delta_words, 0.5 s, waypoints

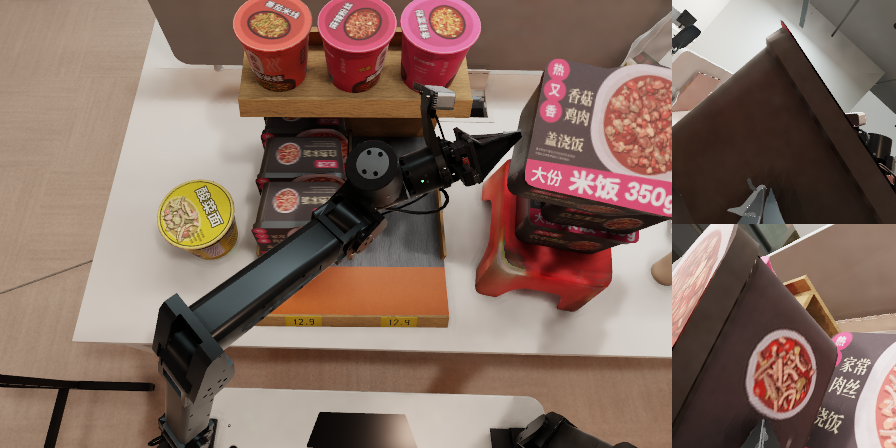R 401 460 270, -59 17 79, 72 56 41, 0. L 222 460 313, 93 -28 25, 0 -68 -74, 0. Camera 873, 0 92 39, 100 0 0

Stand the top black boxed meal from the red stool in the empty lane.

R left 70 up 3 near 34 tipaway 14 ccw 12 tipright 9 L left 45 down 11 near 42 tipaway 15 cw 7 tipleft 2
